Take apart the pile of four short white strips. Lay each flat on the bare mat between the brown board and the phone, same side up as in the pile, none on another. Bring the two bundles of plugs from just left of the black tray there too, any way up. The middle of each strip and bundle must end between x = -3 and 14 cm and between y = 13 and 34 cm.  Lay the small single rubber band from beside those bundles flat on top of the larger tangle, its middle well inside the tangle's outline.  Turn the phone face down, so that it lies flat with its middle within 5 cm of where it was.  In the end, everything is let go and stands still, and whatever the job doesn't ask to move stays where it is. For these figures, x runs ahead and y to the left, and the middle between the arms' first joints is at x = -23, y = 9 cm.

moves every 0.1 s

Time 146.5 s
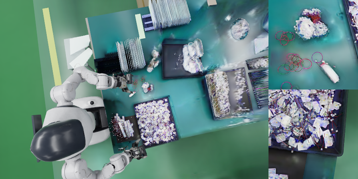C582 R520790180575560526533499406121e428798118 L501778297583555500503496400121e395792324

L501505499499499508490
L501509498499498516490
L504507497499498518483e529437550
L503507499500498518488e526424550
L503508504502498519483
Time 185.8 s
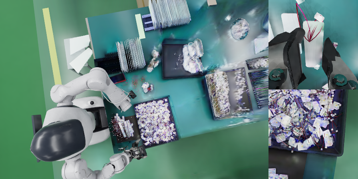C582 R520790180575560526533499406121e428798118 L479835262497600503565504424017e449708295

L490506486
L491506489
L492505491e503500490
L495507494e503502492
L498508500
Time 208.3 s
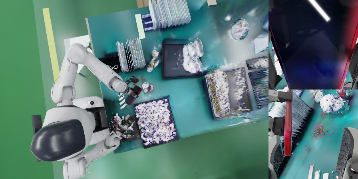C582 R495801239560501580552576460057e392812146 L502804278549584477564447445075e418708335

R487508525510497502494 L517493485497496497490
R491505517507498501500 L511495490498497498490
R493505515505498501492 L506497494
R494503514505498501492 L502499498
R494503513504499501494
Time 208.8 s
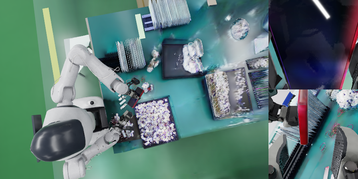C582 R492803246557493582552580470047e391812150 L506803275552582476565444449075e421708333

R495502510503499500500 L501499499
R495501508
R497501507502499500500 L501499499
R497500507503499500500
R497501508
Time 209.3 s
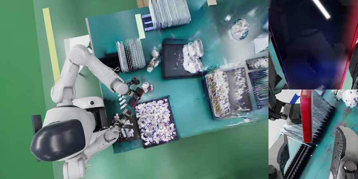C582 R490804250556489582552581475045e391812153 L506802275552582476565444449075e421708333

R496501508502499500500
R497500505
R499500502
hold
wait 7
R504499507
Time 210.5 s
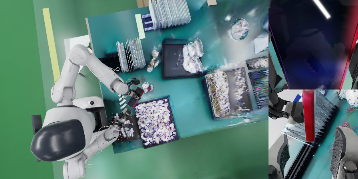C582 R490804252556488582553582476045e391813154 L506802275552582476565444449075e421709333

R508497514
R512495520
R512495520
R509497514
R508498511
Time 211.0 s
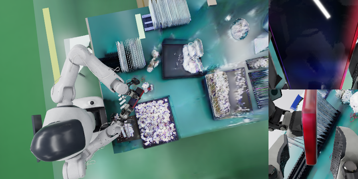C582 R494803259555488582553582477045e396814160 L506802275552582476565444449075e421709333

R508499511
R507498510
R506498508
R504499506
R504499505
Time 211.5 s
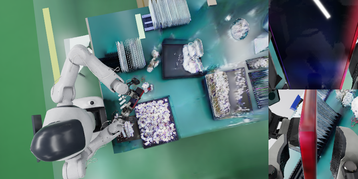C582 R498802264555488582553582477045e400814164 L506802275552582476565444449075e421709333

R504500505
R504499505
R504499505
R503500503
R501500501500501500492
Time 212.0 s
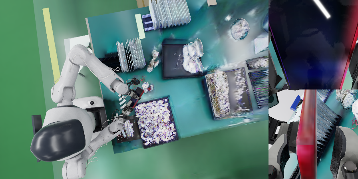C582 R499802266556488582553582477044e402814166 L506802275552582476565444449075e421709333

R500500500500501501492
R500501500500500501484
R500501500500500500484
R500501500500500500484
R500501500500500500484
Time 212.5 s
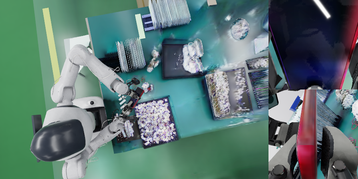C582 R499802266556488582552582477022e402814166 L506802275552582476565444449075e421709333

R500501500500500500486
R500500500500500500489
R500500500500500500491 L500500500500500500486
R500500500500500500495 L500500500500500500493
R500500500500500500495 L500500500500500500493
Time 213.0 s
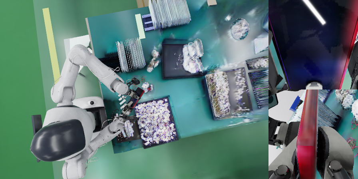C582 R499802266556488582552582476014e402814166 L506802275552582476565444449073e421709333

R500500500500500500495 L500500500500500500493
hold
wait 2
L500500500500500500540
L500500500500500500540
L500501500500500501538
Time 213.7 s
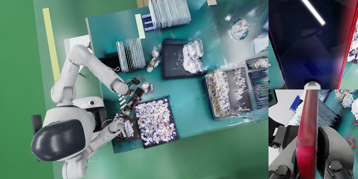C582 R499802266556488582552582476014e402814166 L506802275552582476565444449108e421709333

L500501500500500501519
L499501500500500500507
L498501500
hold
hold
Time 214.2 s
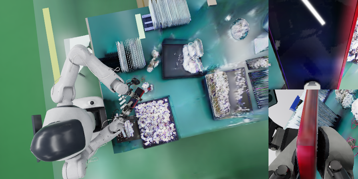C582 R499802266556488582552582476014e402814165 L506802275552582476565444449120e421708333

R500499500493501490490
R500499500487503480490
R499498501480504468490
R498498501474505460490
R498499501471505457490
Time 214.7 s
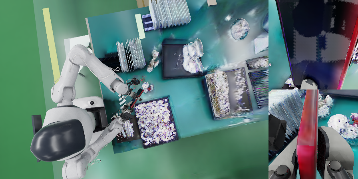C582 R499802266557488581579533449014e408814159 L506802275552582476565444449120e421709333

R499499501471505456490
R499498501471505455490
R499499501470506455490
R499500501470506456490
R499499501471505456490
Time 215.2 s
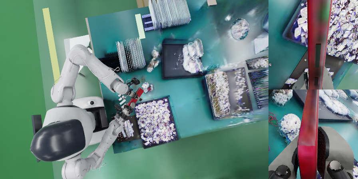C582 R499802266557488582561439449014e421812148 L506802275552582476565444449120e421709333

R500498500471505455490
R501499500471506455490
R501500500471506455490
R501499500471506456490
R502499499473506459490
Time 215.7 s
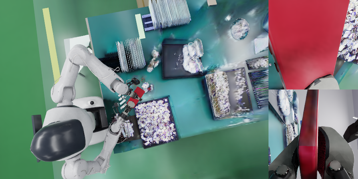C582 R499802266556488582487401495014e434806142 L506802275552582476565444449120e421709333

R501498499476505462490
R501498500480504469490e531481492
R501498500484503475490e541473492
R501497500491501485490
R502497500497500494490
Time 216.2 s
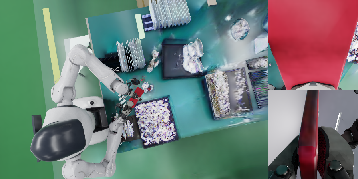C582 R499802266556488582448418523014e447798138 L506802275552582476565444449120e421709333

R502498499
R502498499
R502498499
R501498499
hold
hold
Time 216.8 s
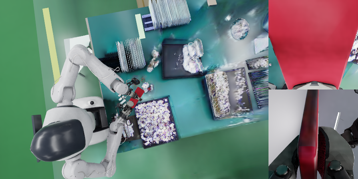C582 R499802266556488582448418524014e447798138 L506802275552582476565444449120e421709333

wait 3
L500501500500500500493
L500501500500500500493
L499501500500500501486
L499501500500500501486
L500500500500500500486
